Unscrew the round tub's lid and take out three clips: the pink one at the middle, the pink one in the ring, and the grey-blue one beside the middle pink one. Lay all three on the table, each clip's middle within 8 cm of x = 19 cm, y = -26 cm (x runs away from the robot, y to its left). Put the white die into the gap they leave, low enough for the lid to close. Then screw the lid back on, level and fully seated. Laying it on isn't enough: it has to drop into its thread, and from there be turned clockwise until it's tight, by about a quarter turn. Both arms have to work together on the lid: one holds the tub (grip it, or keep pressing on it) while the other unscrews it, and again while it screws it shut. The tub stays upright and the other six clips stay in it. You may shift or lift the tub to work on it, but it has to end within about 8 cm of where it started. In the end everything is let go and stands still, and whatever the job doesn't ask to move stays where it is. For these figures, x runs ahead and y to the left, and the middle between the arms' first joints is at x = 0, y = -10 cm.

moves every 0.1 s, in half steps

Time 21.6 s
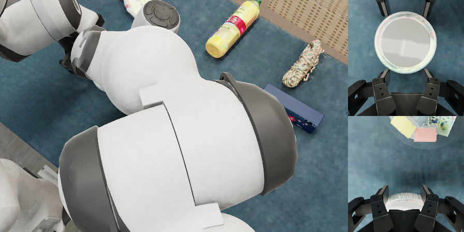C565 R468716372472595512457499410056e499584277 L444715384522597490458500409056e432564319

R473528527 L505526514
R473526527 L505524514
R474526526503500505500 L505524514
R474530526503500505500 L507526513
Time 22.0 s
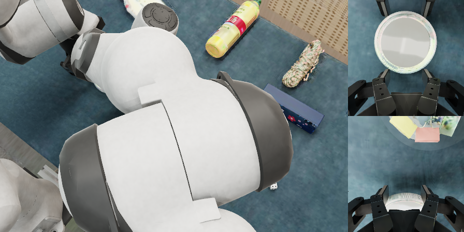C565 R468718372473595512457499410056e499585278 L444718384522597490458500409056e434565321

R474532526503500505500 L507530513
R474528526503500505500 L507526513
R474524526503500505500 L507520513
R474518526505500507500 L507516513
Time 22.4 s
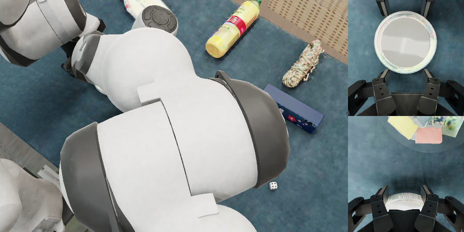C565 R468720372473596512457499410056e499586279 L443720384522597490458500409056e436566323

R474516526505500507500 L507512513
R476514525505500507500 L507510513
R476514525506500505500 L508510511
R476512522505498504500 L509510509
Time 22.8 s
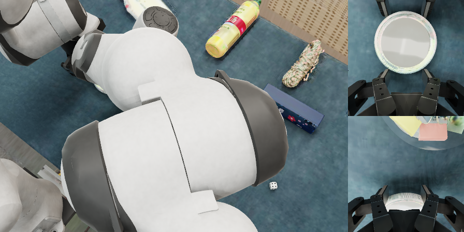C565 R467721373472595513457499410056e499587280 L443720385521597490458500409056e437567323

R480510517 L510510503
R480504514 L512506499
R481500511 L513504498
R483498510 L512502496
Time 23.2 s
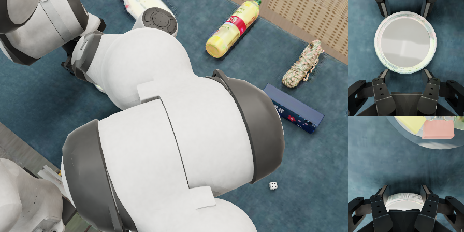C565 R467722374472595513457500410056e498588280 L443721386520597490458500409056e438567324

R483498510 L512502496
R483498510 L512502496
R498482501501498502529 L496488505499502498529
R515466494501496502529 L481476511500502500529
R521426488500490497529 L487438516501502504529
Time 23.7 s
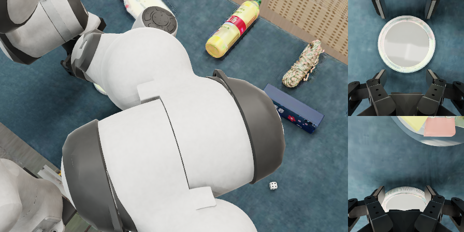C565 R467721375472595514458500409075e499587279 L442720387520598490457500410075e437567323

R529388479499484491516 L492402520503500508516
R544394461495476486500 L514384527507496513500
R557416445493474480500 L537382528512496513500
R558448434492476479500 L544398520512496513500
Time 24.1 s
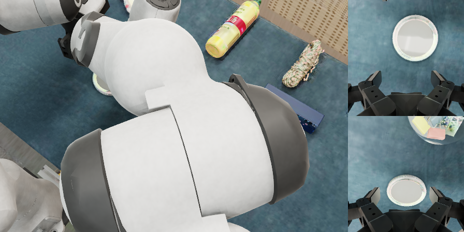C565 R470707375474596511468502405085e501580274 L443706394509599494456499410085e429562316

R570480418491472474500 L542416517512496516500
R579496411491468470500 L534426517508496519500
R569502421491472474500 L519446516506496515500
R569500424493474476500 L508464511503496510500
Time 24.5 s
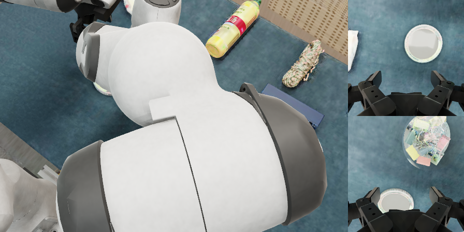C565 R478706367484599506482503402085e502576269 L450696397502600499456500410085e422560311

R567494428494474477500 L496482505502496506500
R563492430493476480500 L489492498501496504500
R557490435493478483500 L487494495501496504500
R550490440494482485500 L487494495
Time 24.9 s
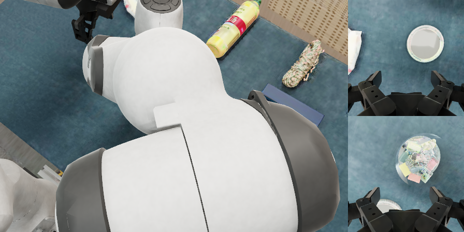C565 R485706361491600503493502400085e503574267 L451695398501600500456500410085e422560311

R545490446495484486500 L487494495
R538492451496486488500 L489494495
R536492454495488489500 L494494495
R534492458495490489500 L497494495
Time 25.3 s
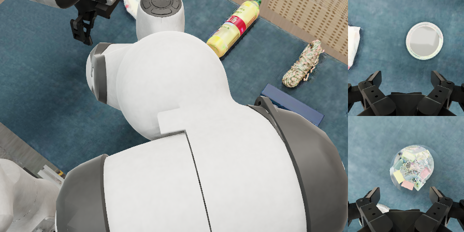C565 R488706358495600502499502400085e503572265 L449695398499600500458500409085e422559311

R534492458496490491500 L501496494
R534492458496490491500 L503498493
R531492461496492491500 L503500493
R527490466497494492500 L502502496
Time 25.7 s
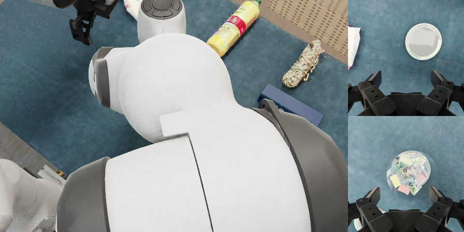C565 R490706356497600501502501400085e504572264 L449694397500600500458500409085e420559310

R522490469497496492500
R519492472498496494500
R517492473498496494500
R519492474497498495500 L498502504
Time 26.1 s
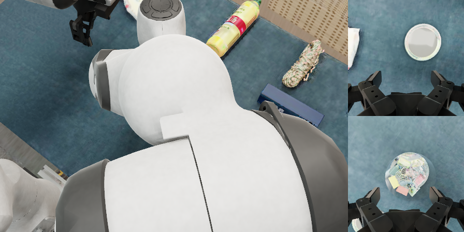C565 R491706355499600501504501400085e504571263 L449695396500600500458500409085e420559310

R515492477 L500502503
R510494483
R505496489
R500498497
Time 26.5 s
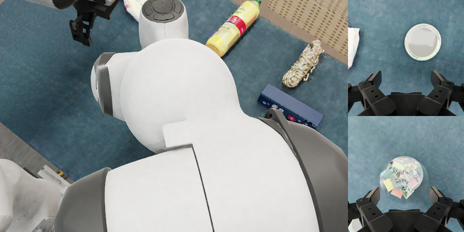C565 R493705352500600500504500400085e504570261 L449695396500600500458500409085e420559310

hold
R500502503
R500504503
R501504504
R501504504
R501504504
R501504504
R501504504
R501504504
R501504504
R501504504
R501504504
R499502506
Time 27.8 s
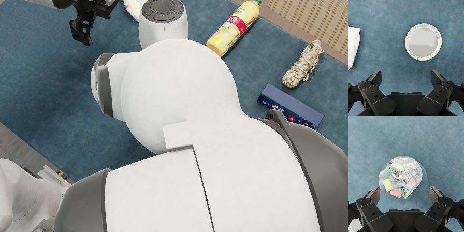C565 R493705352500600499504499400085e504570261 L450694397500600500458500409085e420559310

R499502506
R499500506
R498500504
hold
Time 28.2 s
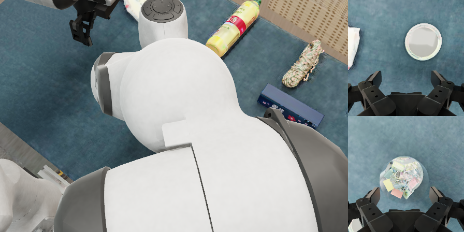C565 R493705352500600500504500400085e504570261 L449695397500600500458500409085e420559310

hold
hold
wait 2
R512506496500502500460
R522512497500504500460
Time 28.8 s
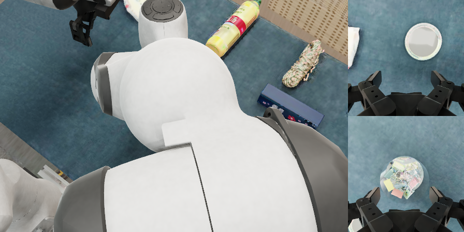C565 R493705352500600499503499400077e504570261 L449695397500600500458500409085e420559310

R529516496500506500460
R531518495500506500464
R527520496503506500480
R518520497503504500489
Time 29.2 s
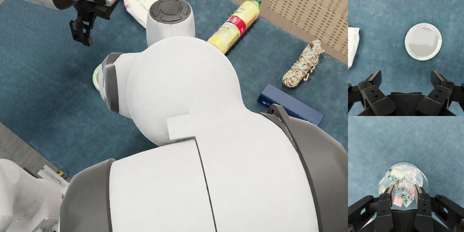C565 R497708352501600498501498400034e505571263 L449695397500600500458500409085e420559310

R512520496
R509520496
R509520496
R508514497
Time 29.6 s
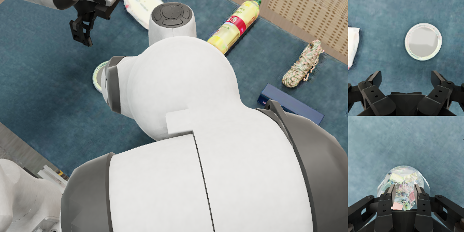C565 R498710352501600498500498400033e504572264 L449695397500600500458500409085e420559310

R507510495
R505504497
R502502496
hold
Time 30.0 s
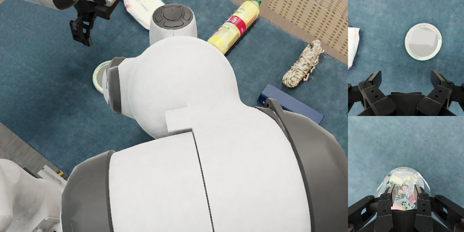C565 R499711352502600498500498400033e504572265 L449695397500600500458500409085e420559310

hold
R501500494
R501500494
R498498494
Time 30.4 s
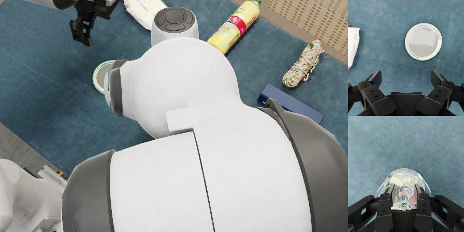C565 R499712352501600500499500400033e504572265 L449695397500600500458500409085e420559310

R497496495
R496494498
R496494498
R497494500
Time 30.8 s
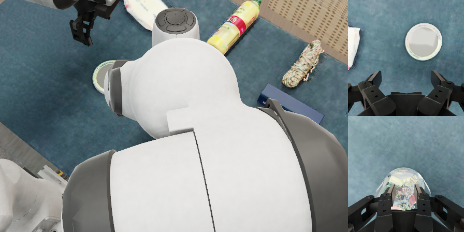C565 R499712352500600500500500400033e505572265 L449695397500600500458500409085e420559310

R499494498
R500496497
R500498497
hold
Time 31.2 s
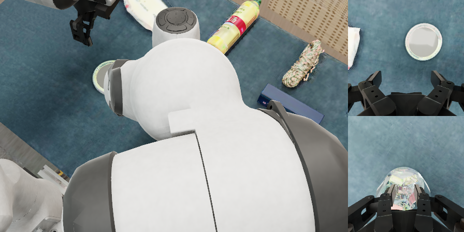C565 R499711352500600500500500400033e505572264 L449695397500600500458500409085e420559310

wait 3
R498502501
R497506502
R498508501
R498510501
R500512503
R501514504
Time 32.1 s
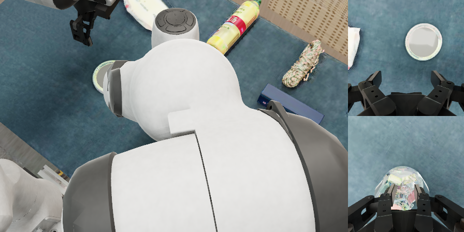C565 R498711351500600500500500400033e505572264 L450695397500600500458500409085e420559310

R501516504
R501518504
R502518506
R502520506
R501522509
R501522509
R501522509
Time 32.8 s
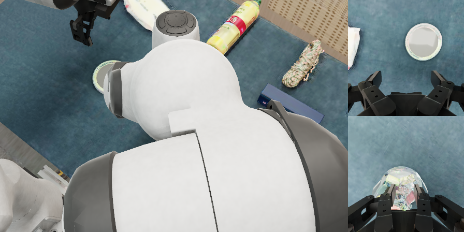C565 R498712350500600499500499400033e505572264 L450695397500600500458500409085e420559310

R501520509
R501520509
R503518510
R503516510
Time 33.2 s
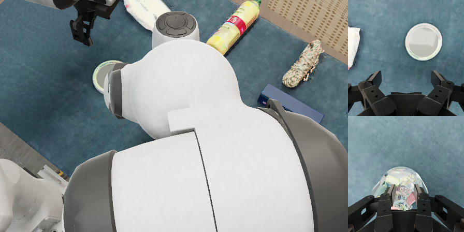C565 R498713350500600499500499400033e505572265 L450695397500600500458500409085e420559310

R501514509
R501512509
R500510507
R502508506
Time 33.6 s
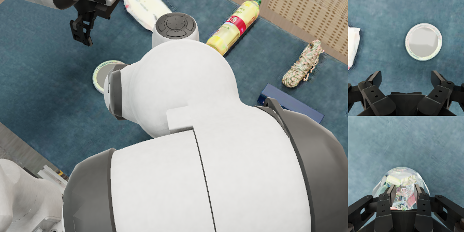C565 R498714351500600500500500400033e505573265 L450695397500600500458500409085e420559310

R502508506
R502508506
R501506504500500500495
R500506503500500500495
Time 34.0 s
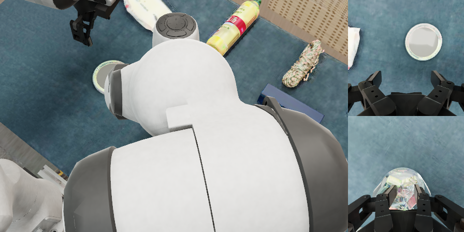C565 R498714351500600500500500400031e504573266 L449695397500600500458500409085e420559310

R500504503500500500495
R500504500
R500504500
R500504500
R500504500
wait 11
R499500498499500498505
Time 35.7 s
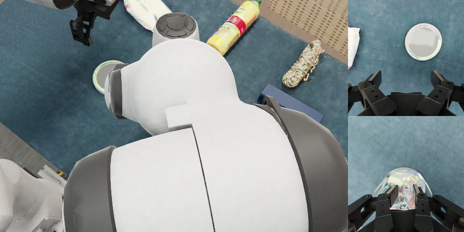C565 R498714352500600500500500400028e504573266 L449695397500600500458500409085e420559310

R499496498499500498505
R499492498499500498505
R500486500
R500482500
R500478500
R499478498
R500480497
R500480497
R500480497
R500480497
R500480497
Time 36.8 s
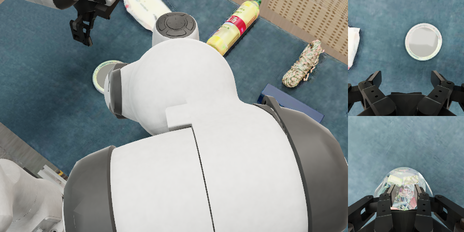C565 R498714352500600500500500400033e504573266 L449695397500600500458500409085e420559310

R500480497
R500482497
R502484496
R501490494
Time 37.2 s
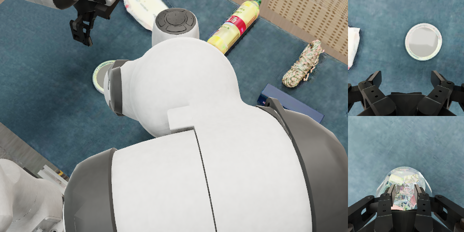C565 R498712352500600500500500400033e505572265 L449695397500600500458500409085e420559310

R501494494
R500500493
R498502494
R500504493
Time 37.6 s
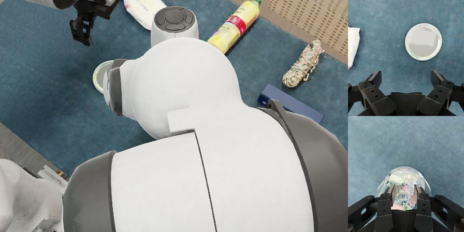C565 R498711352500600500500500400033e505572265 L449695397500600500458500409085e420559310

R501504494
R502502496
hold
hold
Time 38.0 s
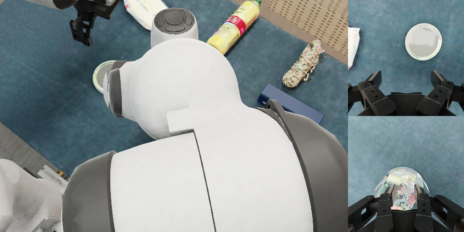C565 R498712351501600499500499400033e505572265 L449695397500600500458500409085e420559310

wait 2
R498502504
R498504504
R498508504
R498510504
R498512504
R498514504
R498516504
R498518504
R497518507
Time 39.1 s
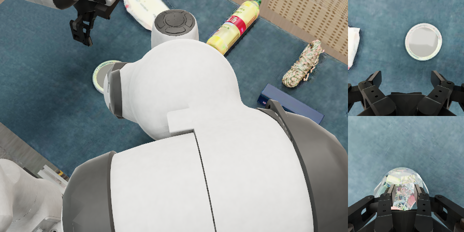C565 R499712351501600500500500400033e505572264 L449695397500600500458500409085e420559310

R497520507
R497518507
R496518508
R496518508
R496518508
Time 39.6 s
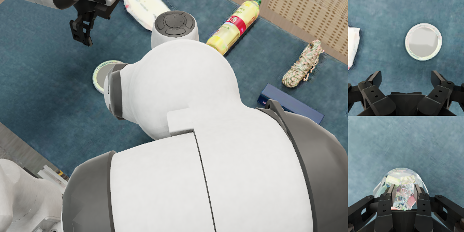C565 R499713351501600500500500400033e505572265 L449695397500600500458500409085e420559310

R496516508
R497512507
R499510506
R499508506
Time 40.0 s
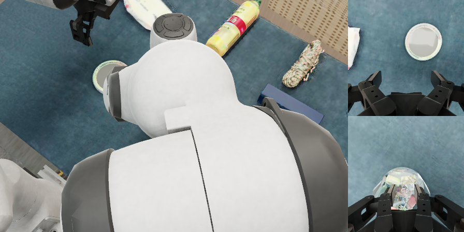C565 R498714351501600500500500400033e504573265 L449695397500600500458500409085e420559310

R501506504
R501504504
R502502503
R501502502
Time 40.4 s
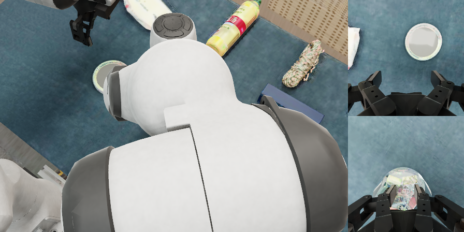C565 R498714352501600500500500400033e504573266 L449695397500600500458500409085e420559310

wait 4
R500496500
R500492500
R500488500
R500486500
R500482500
R502480499
R500478500
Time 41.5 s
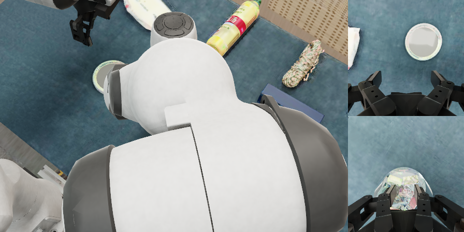C565 R498714352501600500500500400033e504573266 L449695397500600500458500409085e420559310

R501476502
R501478502
R500478500
R500480497
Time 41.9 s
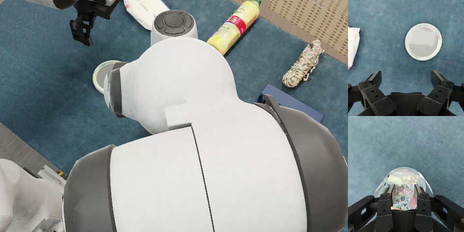C565 R498714353501600500500500400033e504573266 L449695397500600500458500409085e420559310

R500480497
R500480497
R499482496
R501482494
R501484494
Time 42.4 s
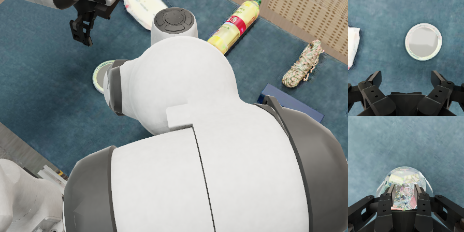C565 R498712353500600500500500400033e504573266 L449695397500600500458500409085e420559310

R501488494
R503494493
R503500493
R501506492
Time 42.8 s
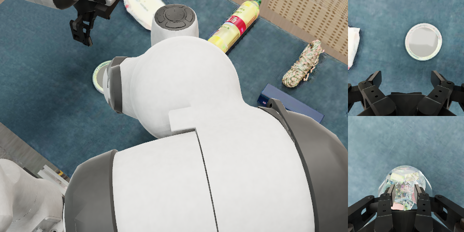C565 R498711353500600500499500400033e505572265 L449695397500600500458500409085e420559310

R503506493
R502504496
hold
hold
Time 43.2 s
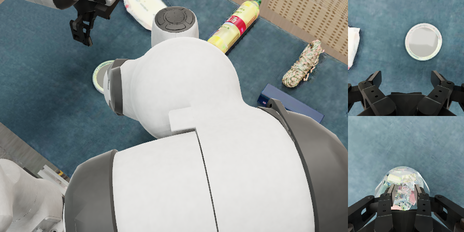C565 R498711352500600499500499400033e505572265 L449695397500600500458500409085e420559310

hold
hold
R500500503501490502500
R500502503501478502500
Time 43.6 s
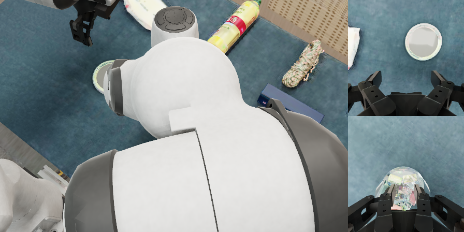C565 R498711352500600500503500400033e505572265 L449695397500600500458500409085e420559310

R498502501500474500500
R498504501500476500500
R498506501501486502500
R497508502500492503500
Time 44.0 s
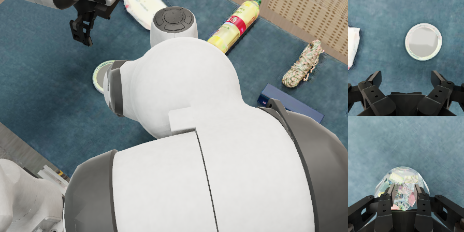C565 R498711352501600500514500401033e505572265 L449695397500600500458500409085e420559310

R498510501
R498512501
R500512503
R500510503
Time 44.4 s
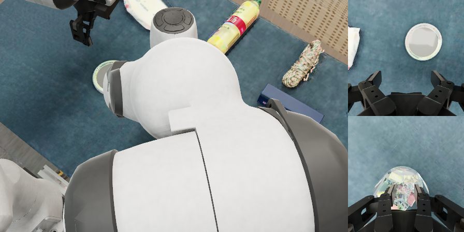C565 R498712352501600500515500401033e505572265 L449695397500600500458500409085e420559310

R498510504
R498510504
R498510504
R501510504
R501508504
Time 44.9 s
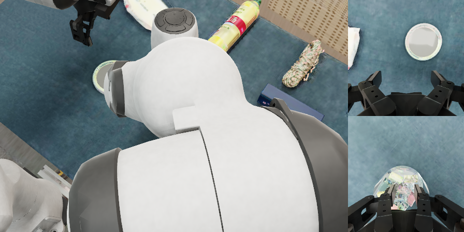C565 R498712352500600500515500401033e506572265 L449695397500600500458500409085e420559310

R501508504
R498506504
R496504505
R496502505
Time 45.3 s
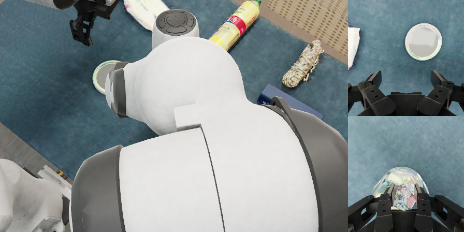C565 R498713352500600499515499401033e506573266 L449695397500600500458500409085e420559310

R496500505
R499498506
R499498506
R498498504
hold
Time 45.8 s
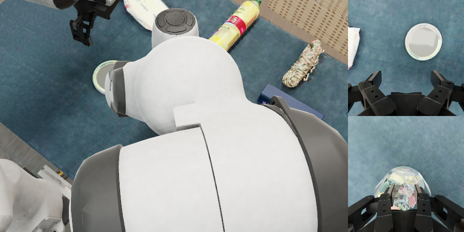C565 R498713353500600500515500401033e506573266 L449695397500600500458500409085e420559310

hold
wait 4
R500502497
R500504497
R500504497
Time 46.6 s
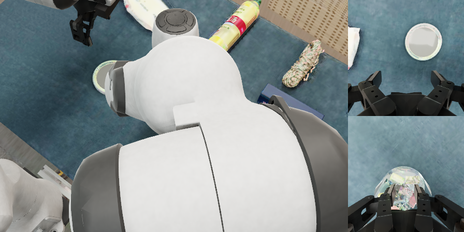C565 R498713353500600500514500401033e506573266 L449695397500600500458500409085e420559310

R500506497
R500506497
R499506498
R499504498
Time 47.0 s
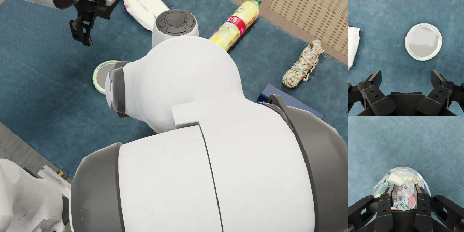C565 R498714352500600499514499401033e506573267 L449695397500600500458500409085e420559310

hold
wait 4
R500502500502500499467
R500502500502500499467
R500502500502500499467
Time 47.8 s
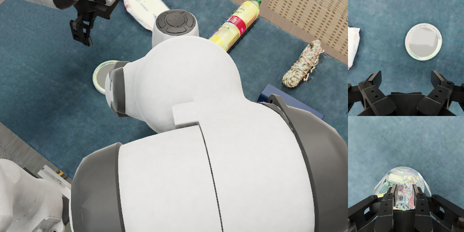C565 R498714352500600499515499401026e506573267 L449695397500600500458500409085e420559310

R499504498502500499474
R499504498502500499474
R499504498502500499474
hold
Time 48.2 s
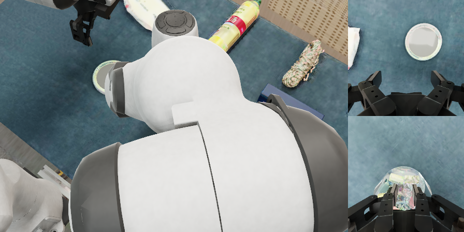C565 R498714353500600500515500401026e505573267 L449695397500600500458500409085e420559310

R500504497
R502504496
R502504496
R502502496
R502502496
R502502496
R502502496
R502502496
R502502496
R502502496
R502502496
R502496496
R502490496
R502470496
R502448496
R516426471496500501490
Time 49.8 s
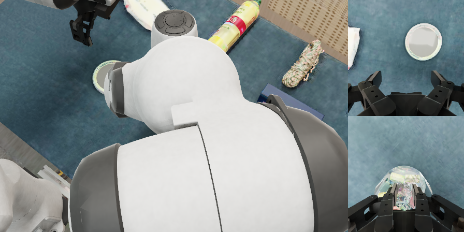C565 R498713353500600500515500401026e506573266 L449695397500600500458500409085e420559310

R531408444491498501490
R547420417490498503490
R557440398490496503490
R561462390488494504490
